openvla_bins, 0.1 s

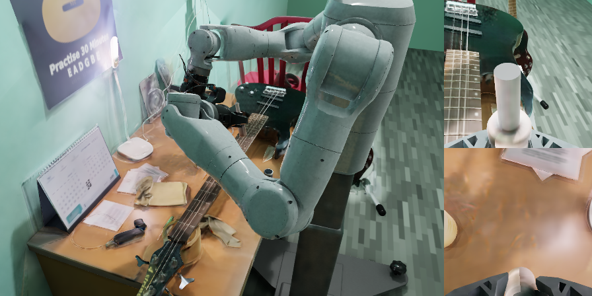R -116 -93 1250, -27 91 32, -90 -36 25, 18. L 51 -79 1086, 56 -2 83, 82 12 -56, 15. Camera 775, 0 -82 -57

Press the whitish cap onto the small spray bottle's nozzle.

129 129 128 128 128 128 0 128 128 128 128 128 128 0
